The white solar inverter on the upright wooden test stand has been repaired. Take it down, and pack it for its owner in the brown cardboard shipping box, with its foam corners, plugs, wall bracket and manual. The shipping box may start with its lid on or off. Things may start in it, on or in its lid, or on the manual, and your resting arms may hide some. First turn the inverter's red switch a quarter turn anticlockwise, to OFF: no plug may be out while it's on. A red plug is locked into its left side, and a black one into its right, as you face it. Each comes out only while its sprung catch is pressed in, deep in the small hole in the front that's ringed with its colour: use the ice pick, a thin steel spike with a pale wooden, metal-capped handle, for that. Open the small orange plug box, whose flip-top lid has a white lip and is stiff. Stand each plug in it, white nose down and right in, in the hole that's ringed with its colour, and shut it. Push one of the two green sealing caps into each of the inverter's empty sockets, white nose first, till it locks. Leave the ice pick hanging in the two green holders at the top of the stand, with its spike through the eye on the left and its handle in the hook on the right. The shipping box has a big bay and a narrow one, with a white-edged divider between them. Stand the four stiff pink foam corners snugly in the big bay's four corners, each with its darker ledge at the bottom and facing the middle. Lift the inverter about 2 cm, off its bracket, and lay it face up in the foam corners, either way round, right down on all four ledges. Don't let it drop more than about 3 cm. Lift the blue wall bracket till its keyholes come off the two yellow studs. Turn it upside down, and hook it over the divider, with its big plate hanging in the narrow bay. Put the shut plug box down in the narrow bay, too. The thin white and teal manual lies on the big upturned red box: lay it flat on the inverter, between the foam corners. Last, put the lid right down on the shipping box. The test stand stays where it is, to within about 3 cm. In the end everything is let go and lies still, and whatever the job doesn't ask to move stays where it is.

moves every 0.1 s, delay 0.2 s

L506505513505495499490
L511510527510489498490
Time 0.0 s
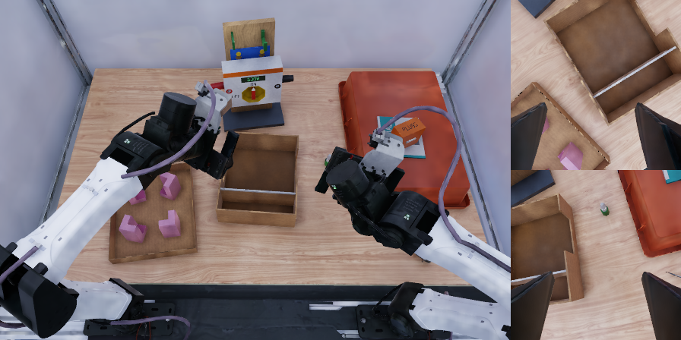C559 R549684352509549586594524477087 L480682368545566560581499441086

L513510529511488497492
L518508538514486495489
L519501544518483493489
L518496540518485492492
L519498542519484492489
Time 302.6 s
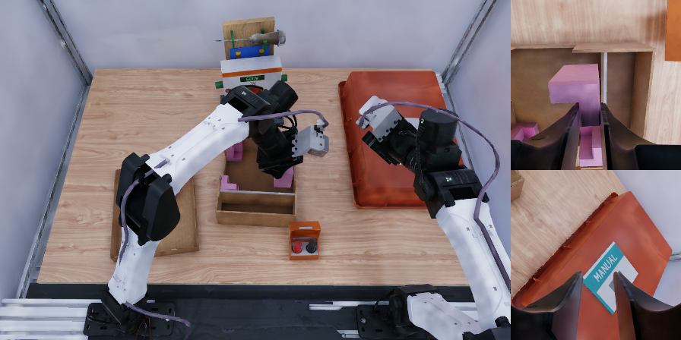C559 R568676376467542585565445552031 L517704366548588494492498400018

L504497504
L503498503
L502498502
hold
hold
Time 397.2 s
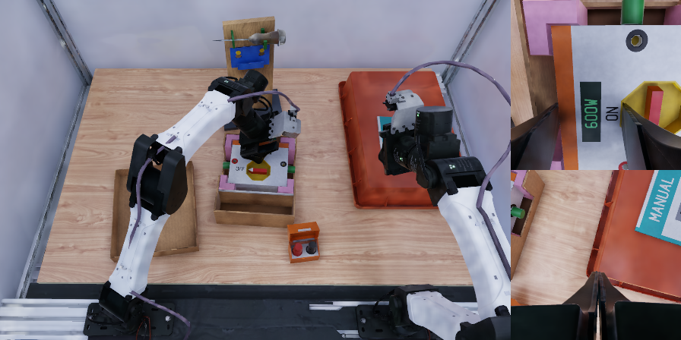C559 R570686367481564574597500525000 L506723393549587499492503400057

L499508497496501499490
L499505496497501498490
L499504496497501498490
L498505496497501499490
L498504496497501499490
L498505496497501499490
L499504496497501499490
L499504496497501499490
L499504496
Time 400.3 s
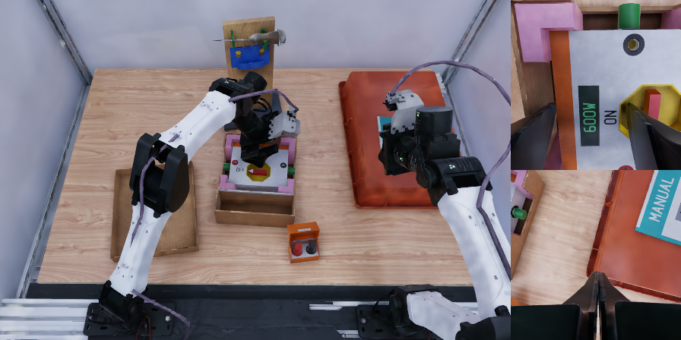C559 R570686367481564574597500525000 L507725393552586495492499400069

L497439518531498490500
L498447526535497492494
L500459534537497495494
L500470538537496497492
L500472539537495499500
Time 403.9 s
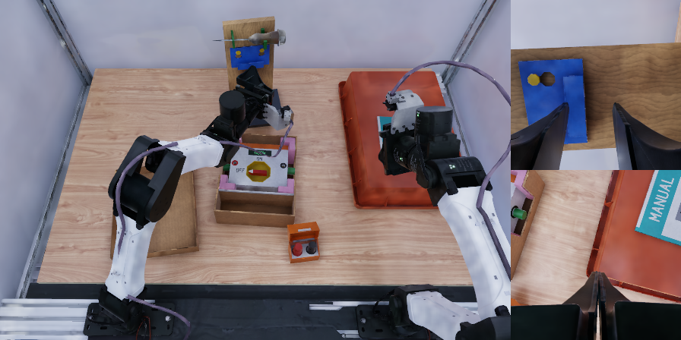C559 R570686367481564574597500525000 L502692434547504588498600497043

L498492500
L499496499
hold
hold
hold
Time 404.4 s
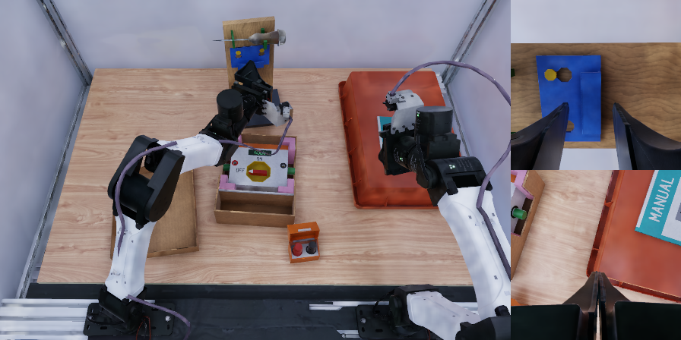C559 R570686367481564574597500525000 L501689435546499589500600501043

hold
L499501502
L498502504
L497502506
L497502508
L499502509
L501504510
L503509507
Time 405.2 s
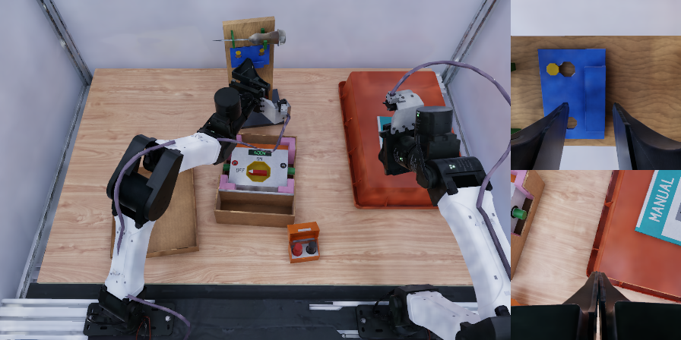C559 R570686367481564574597500525000 L499686436545498589501600502043

L504513505497502502500
L504512503497502501500
L504511502498502501500
L505511502498502501500
L505511502498502501500
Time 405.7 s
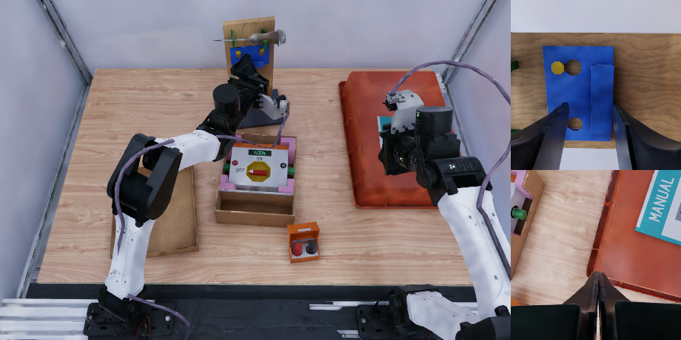C559 R570686367481564574597500525000 L499686438545497589501600503043

L504510502
L502508501
L501504501
hold
hold
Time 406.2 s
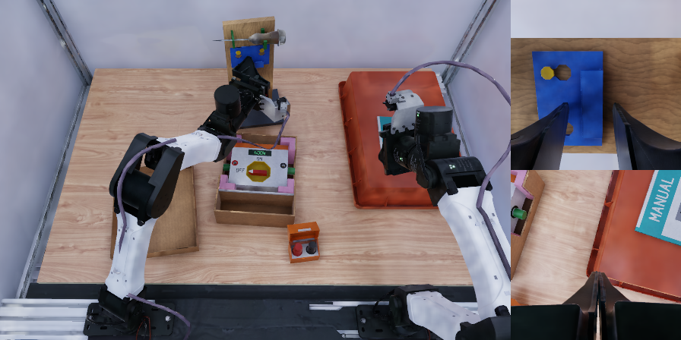C559 R570686367481564574597500525000 L500688438546499589500600501043

hold
L499502500
hold
hold
hold
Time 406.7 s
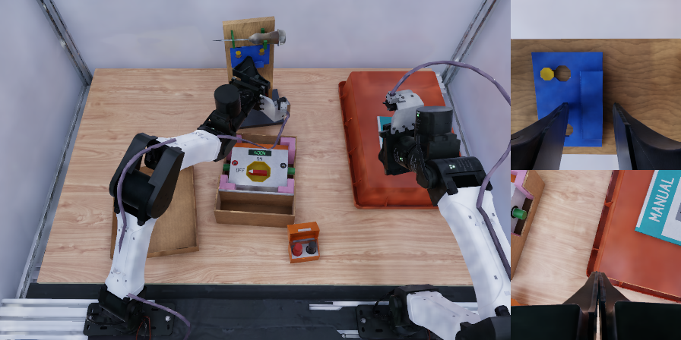C559 R570686367481564574597500525000 L500688438546499589500600501043

L500501500499499500460
L500501500499499500460
L500501500499499500470
L500499500500500500481
L500500499500500500481
L500500499500500500481
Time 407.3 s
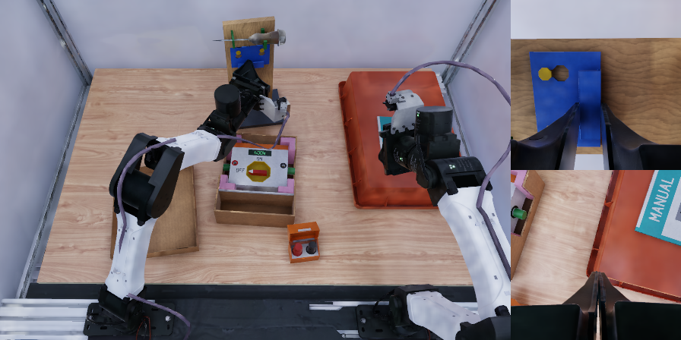C559 R570686367481564574597500525000 L500689438546500589500600500020

L500496499
L500493499
L501491498
L501491498
L501490498
L501489497
L501488497
L501487497
L502487497
L502486496
L502486496
L501485496
L501484496
L501484496
L501484495
L500485495
L500486495
L501487495
L501488494
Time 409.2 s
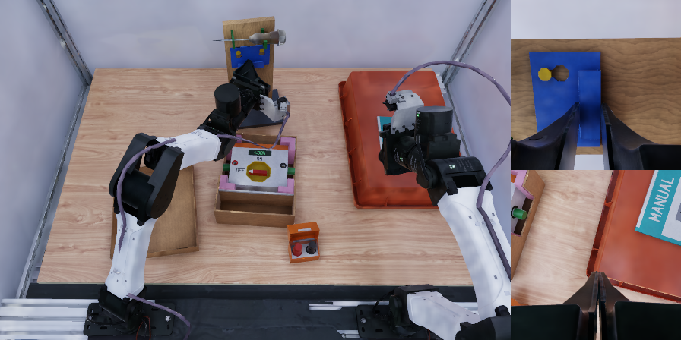C559 R570686367481564574597500525000 L500689438546500589499600500020

L501488494
L501488493
L501487493
L501487492
L500486492
L500486492
L501486492
L501486492
L500486492
L501487492
L501488494
L502488495503500498490
L502488496503500498490
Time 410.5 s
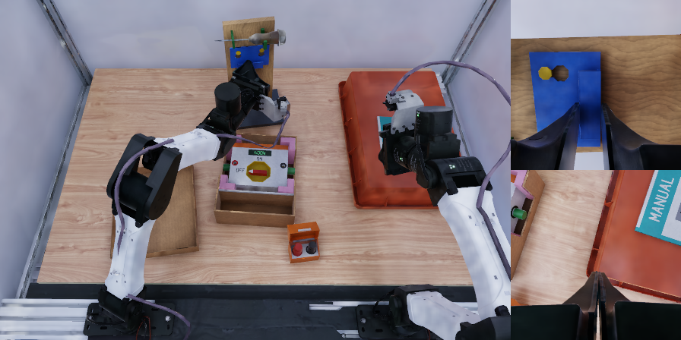C559 R570686367481564574597500525000 L499689437546503589498600497020

L502488496504500498490
L502489497504501498490
L503489498504501498490
L503489499504501498490
L503489499504501498490
